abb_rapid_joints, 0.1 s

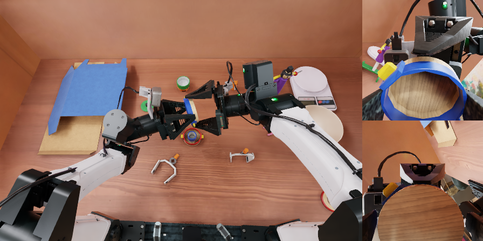R joints 17 92 69 -23 -69 77, 313 3 276, -2 97 -26, -51 -23 -83, 88. L joints -17 88 32 67 56 -43, 312 16 275, 30 -95 10, -82 -20 54, 69. Camera 49 6 752, 44 5 -90, 3 -100 -4
T_ROB_R: MoveAbsJ [16.7,92.1,69.2,-23.2,-69.2,76.9], vmax, fine, tool0;
T_ROB_R: g_MoveTo 88.0;
T_ROB_L: MoveAbsJ [-16.6,88.5,32.3,67.3,56.1,-42.5], vmax, fine, tool0;
T_ROB_L: g_MoveTo 69.4;

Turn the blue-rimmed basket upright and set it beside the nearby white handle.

T_ROB_R: MoveAbsJ [15.8,92.4,71.0,-25.0,-69.4,75.9], vmax, fine, tool0;
T_ROB_R: g_MoveTo 88.5;
T_ROB_L: MoveAbsJ [-16.6,88.4,32.3,67.0,56.5,-42.9], vmax, fine, tool0;
T_ROB_L: g_MoveTo 61.0;
